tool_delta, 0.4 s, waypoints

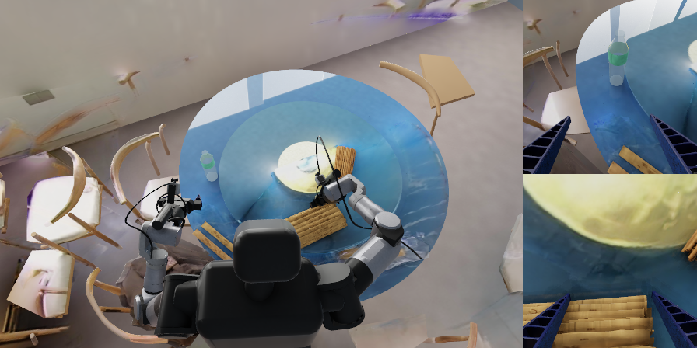R 275 1328 615, -13 95 29, 92 0 40, 103. L -325 1118 553, 7 56 83, 100 0 -8, 103. Camera 1348, -1 86 50, 100 1 0

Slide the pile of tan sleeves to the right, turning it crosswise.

R491503498499499503501 L500500500500500500500
